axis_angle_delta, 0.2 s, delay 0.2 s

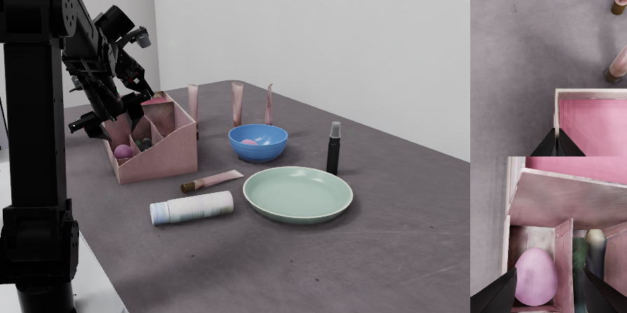R 253 95 71, 35 45 -82, 93 -20 30, 45. L 383 223 111, 63 -13 -77, -21 -98 0, 2. Camera -55 -793 415, 52 75 -40, 82 -57 0

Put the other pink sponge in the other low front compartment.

right position: 4.2 -3.7 7.8; rotation: 0.10 0.41 -0.91 13.0; gripper: 4.5
left position: 0.0 0.0 0.0; gripper: 0.0
